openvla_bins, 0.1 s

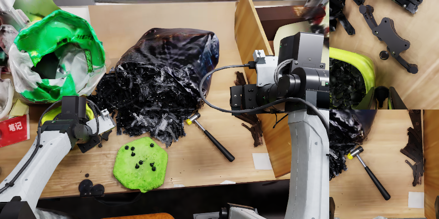R 224 -22 543, -1 2 100, 100 -6 1, 98. L -261 92 747, -7 16 98, 56 82 -9, 14. Camera 774, -2 -48 -88

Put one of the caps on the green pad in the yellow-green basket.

128 128 128 128 128 128 255 106 121 130 137 131 141 32
